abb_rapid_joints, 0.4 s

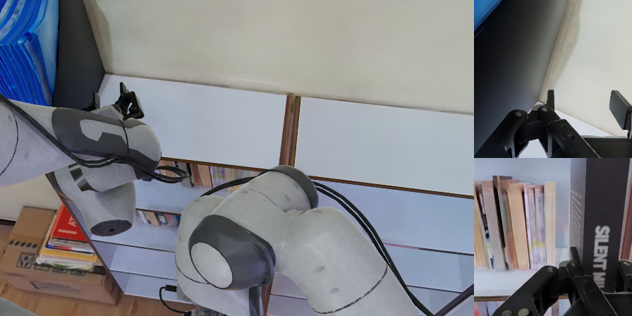R joints 48 62 22 -131 -119 69 -2, 351 13 141, 100 -3 -1, -3 -100 2, 28. L joints -15 -8 1 -161 143 118 0, 530 302 431, 94 32 -9, 33 -91 25, 59. Camera -102 -70 1210, 54 8 -84, 15 -99 0
T_ROB_R: MoveAbsJ [47.9,61.6,21.8,-130.6,-118.6,69.2,-2.5], vmax, fine, tool0;
T_ROB_R: g_MoveTo 28.5;
T_ROB_L: MoveAbsJ [-14.6,-7.9,1.1,-161.2,142.5,117.9,0.2], vmax, fine, tool0;
T_ROB_L: g_MoveTo 59.4;

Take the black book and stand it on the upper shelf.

T_ROB_R: MoveAbsJ [49.0,63.0,20.4,-130.5,-120.1,68.9,-0.3], vmax, fine, tool0;
T_ROB_R: g_MoveTo 0.1;
T_ROB_L: MoveAbsJ [-14.7,-7.5,1.0,-160.9,142.4,117.6,-0.2], vmax, fine, tool0;
T_ROB_L: g_MoveTo 58.8;
